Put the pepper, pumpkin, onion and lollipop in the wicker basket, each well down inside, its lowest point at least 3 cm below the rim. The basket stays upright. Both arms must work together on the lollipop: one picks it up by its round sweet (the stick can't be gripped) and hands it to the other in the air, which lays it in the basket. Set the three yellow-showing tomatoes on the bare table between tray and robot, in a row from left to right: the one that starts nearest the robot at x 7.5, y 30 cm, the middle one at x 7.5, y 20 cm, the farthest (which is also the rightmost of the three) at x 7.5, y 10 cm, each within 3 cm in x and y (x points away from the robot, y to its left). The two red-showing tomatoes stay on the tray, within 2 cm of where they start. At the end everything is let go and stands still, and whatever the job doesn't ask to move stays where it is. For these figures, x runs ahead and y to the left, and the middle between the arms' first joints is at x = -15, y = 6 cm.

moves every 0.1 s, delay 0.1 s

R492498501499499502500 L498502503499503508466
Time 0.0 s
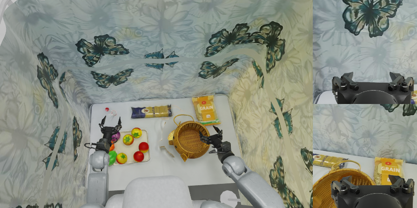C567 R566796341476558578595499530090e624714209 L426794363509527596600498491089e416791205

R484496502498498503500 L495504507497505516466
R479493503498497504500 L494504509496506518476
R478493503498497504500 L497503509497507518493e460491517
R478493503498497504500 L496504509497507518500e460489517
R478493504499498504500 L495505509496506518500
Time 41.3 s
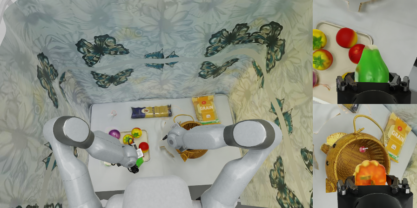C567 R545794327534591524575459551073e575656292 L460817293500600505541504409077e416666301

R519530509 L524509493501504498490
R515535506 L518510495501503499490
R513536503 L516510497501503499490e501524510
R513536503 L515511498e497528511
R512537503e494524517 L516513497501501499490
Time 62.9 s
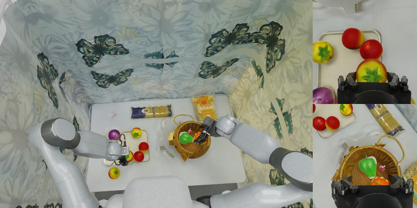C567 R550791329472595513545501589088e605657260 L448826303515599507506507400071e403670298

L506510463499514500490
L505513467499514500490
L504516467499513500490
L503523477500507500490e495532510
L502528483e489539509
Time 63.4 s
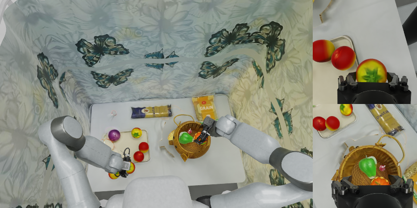C567 R550791329472595513545501589088e605657260 L450831288517599504483507402071e405677303

L502523493
L501516499
L501508502500500500519
L501503502500501500519
L501500502500501499516e496502499
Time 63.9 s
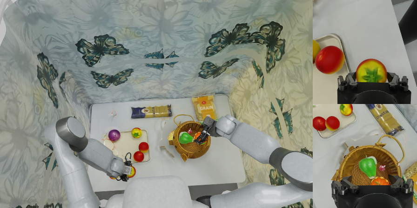C567 R550791329472595513545501589088e605657260 L450841283516599502481505402078e403689306

L501500501500500499505e495502498
hold
hold
hold
L498490501
L496481501
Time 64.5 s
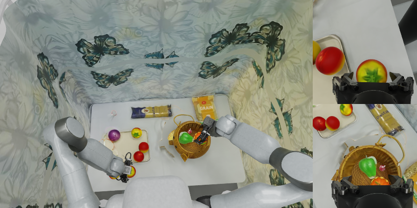C567 R550791329472595513545501589088e605657260 L451840283517599502481505402088e402688305

L494466499
L492456497
L492451497
L492451497
L496471499
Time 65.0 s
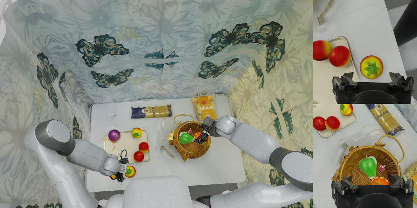C567 R550791329472595513545501589088e605657260 L447821283517599502481505402088e397670296

L499491500
L499500498
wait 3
L499502504500499501500e501501502
L497506520501497502500e502505505
L496511542501493504500e504509509
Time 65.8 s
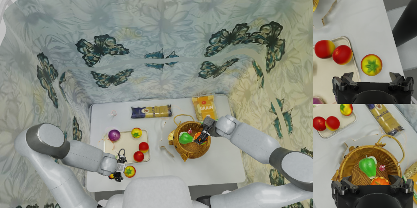C567 R550791329472595513545501589088e605657260 L446817284516599502482505402088e396664291

L496514562501490505500e506514512
L500514575502487503500e506517514
L504511581502484502500e506520515
L510507580500483500500e507522515
L516503577500483497500e508522514
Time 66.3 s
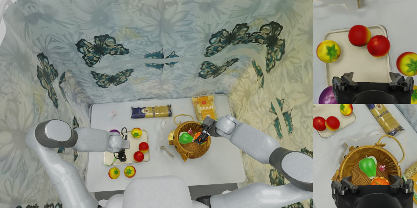C567 R550791329472595513545501589088e605657260 L445823311509599504502504400088e398671297

L518499571500483496500e507521513
L519496559499485495500e506519511
L517495545499489495500e505514508
L510497528500493497500e504509505
L504499512501497499500e502504502
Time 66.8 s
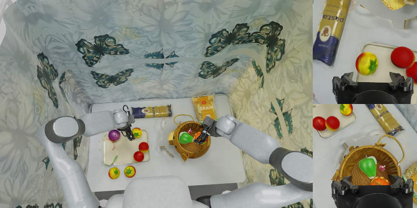C567 R550791329472595513545501589088e605657260 L455823343516599505530499405088e401680302

L502500503
hold
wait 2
L505514501
L508529503
L508533502
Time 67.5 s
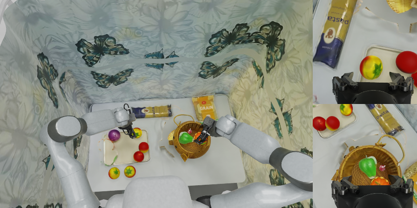C567 R550791329472595513545501589088e605657260 L457826345516599506532500405088e403684304

L506531503e515522511
L506531504e514523510
L502523502
L500513501
L500504503500500500460
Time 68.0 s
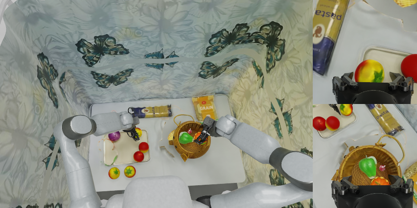C567 R550791329472595513545501589088e605657260 L460840346516599505532499405088e408694309

L500502501500500500460
L500500501500501500460
L500500500500501500460
L499500501500500501460
L499500501500500501460
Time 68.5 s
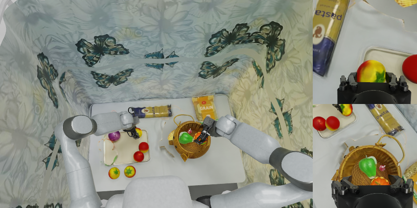C567 R550791329472595513545501589088e605657260 L460841346517599505532499405064e409694309

L500478501
L499456501
L501444503
L501446500
L501469499
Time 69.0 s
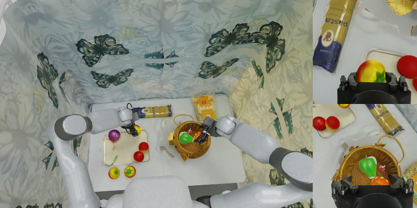C567 R550791329472595513545501589088e605657260 L460824347515599504532499405064e407684306

L500490500
L499501497
L499500498
hold
hold
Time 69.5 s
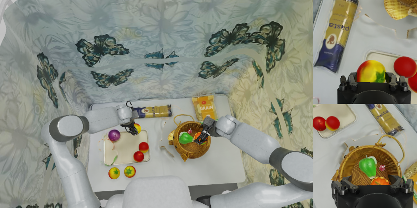C567 R550791329472595513545501589088e605657260 L460819347516599505532500405064e406678303

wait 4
L503500486500508500490
L506500472500517500490
L509501463500520500490
L509501463500520500490
L509500462499520500490
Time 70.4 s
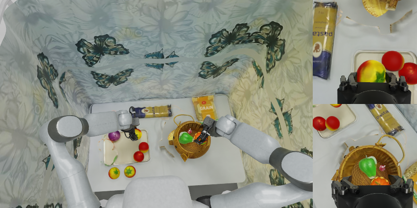C567 R550791329472595513545501589088e605657260 L462819336517599502510500400064e406675302

L508500463499520500490
L509500464500520500490
L508500463500520500490e497500499
L509500463499520500490e494503499
L511500462499519500490
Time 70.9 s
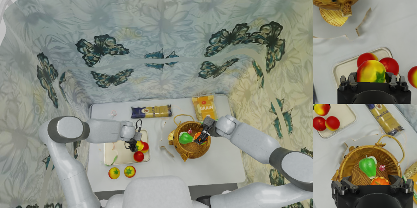C567 R550791329472595513545501589088e605657260 L465819318516599496473500404064e408672302

L511502463499520500490
L510503463499520500490e501505503
L508506465500517500490e497513505
L511510463499515499490
L510517466499512499490
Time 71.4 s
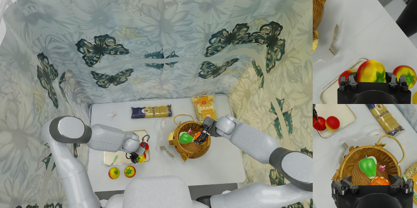C567 R550791329472595513545501589088e605657260 L469821300513599491443500418064e409675303

L508522469499509499490e502528512
L505523471499507500490e499533511
L507526474499503500490
L508529478
L506529481
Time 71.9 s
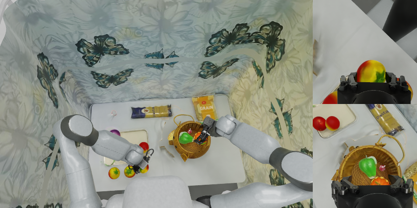C567 R550791329472595513545501589088e605657260 L472831287512599489434500425064e412686308

L502522490e498529505
L501517496e494523502
L502509500500500499526
L502503501500500499526
L502500502500500500522
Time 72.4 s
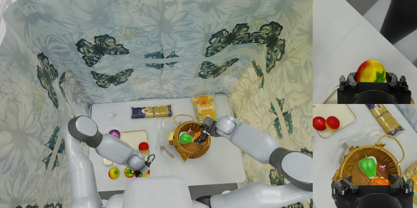C567 R550791329472595513545501589088e605657260 L473841282512599488434499425075e412698310

L502500501500500500507
hold
hold
hold
L500491502
L498481503
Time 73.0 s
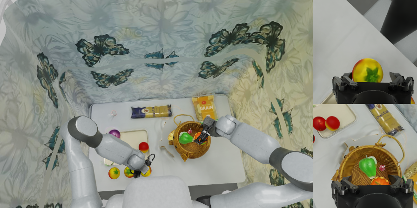C567 R550791329472595513545501589088e605657260 L473840282512599488434499425089e412697310

L496465504
L495455504
L495451506
L495452505
L498472503
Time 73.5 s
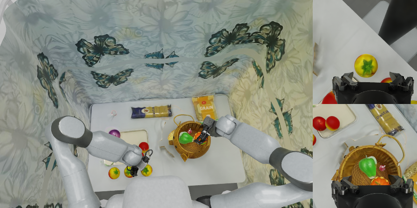C567 R550791329472595513545501589088e605657260 L470821285512599488434499425089e406682305

L500491501
L500500498
hold
hold
L498501504500499500500e499500499
L492503519501495502500e498499499
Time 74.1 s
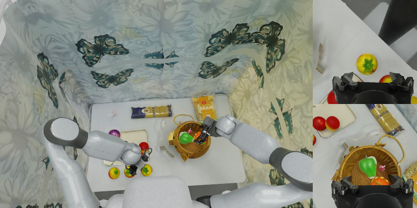C567 R550791329472595513545501589088e605657260 L470816285512599488434499425089e404676302

L484506540502490503500e498497498
L475508561503485504500e497496497
L465507578504482506500e497496497
L456502589506479506500e497495496
L448496597507478505500e496494495
